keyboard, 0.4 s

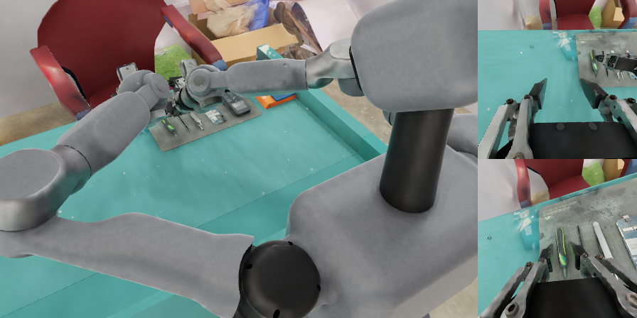R -214 833 1004, -45 75 48, 85 19 50, 33. L -282 734 839, -32 77 56, 87 1 50, 60. Camera 877, 0 71 70, 100 0 0

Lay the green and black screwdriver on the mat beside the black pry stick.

R> d65 r62 s2 i3 l6 z37
